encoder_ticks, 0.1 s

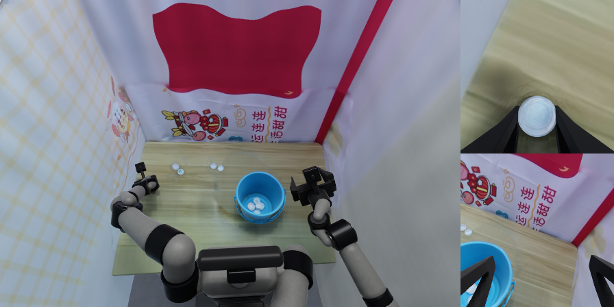R joints -153 120 -125 -142 78 40 11, 281 -246 429, 93 6 -35, 17 -94 29, 89. L joints -59 42 -96 -52 118 4 10, 496 413 14, 54 18 -82, 33 -94 1, 32. Camera -106 23 1179, 54 -2 -84, -5 -100 -1
311,3412,622,432,2938,2503,2177,89,1378,2526,955,1451,3391,2090,2161,32

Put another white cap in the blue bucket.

311,3412,622,432,2938,2503,2177,89,1378,2528,952,1454,3387,2089,2161,21
